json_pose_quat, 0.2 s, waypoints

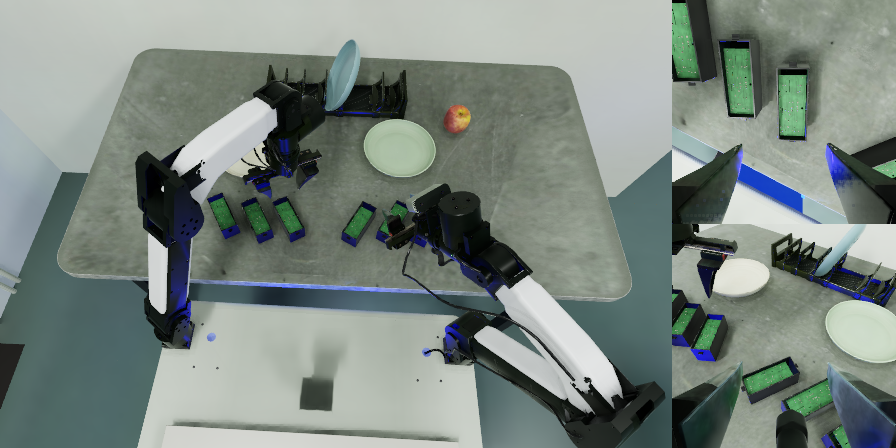R 228 -147 222, 70 50 -51, 58 -81 0, 63. L 293 95 155, -7 8 -99, 51 -86 -11, 64. Camera -187 -29 920, 47 1 -89, 5 -100 2
{"right": {"position": [0.228, -0.147, 0.222], "rotation": [0.150, -0.828, -0.266, -0.470], "gripper": 0.063}, "left": {"position": [0.293, 0.095, 0.155], "rotation": [0.049, -0.963, -0.264, 0.023], "gripper": 0.064}}

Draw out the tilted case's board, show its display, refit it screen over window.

{"done": true}
